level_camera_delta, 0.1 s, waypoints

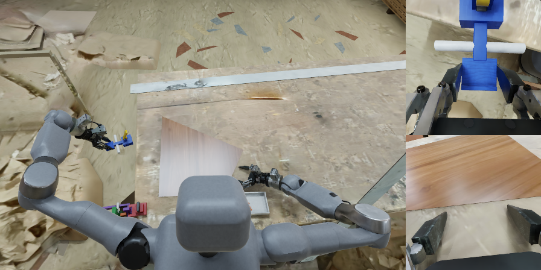R 216 1136 533, -80 45 40, 44 -1 90, 87. L -465 1009 631, 42 89 18, 39 0 -92, 46. Camera 1141, 2 82 57, 100 -2 0

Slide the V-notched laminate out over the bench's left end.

R489500505499501499499 L500500500500501501454
